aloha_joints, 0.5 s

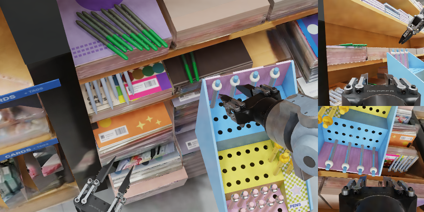R joints -89 -61 50 121 -32 -4 -19, 558 -143 267, 71 19 -68, -26 97 0, 38. L joints 39 -29 30 -106 -43 -32 -6, 496 90 170, 74 -67 11, -66 -75 -9, 39. Camera 115 103 1162, 44 -10 -89, -23 -97 0
[0.679, -0.506, 0.525, -1.843, -0.749, -0.551, -0.110, 0.37, -1.547, -1.068, 0.869, 2.113, -0.562, -0.077, -0.332, 0.37]

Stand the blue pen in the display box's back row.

[0.679, -0.506, 0.525, -1.843, -0.749, -0.551, -0.110, 0.39, -1.519, -1.062, 0.867, 2.126, -0.558, -0.068, -0.332, 0.38]
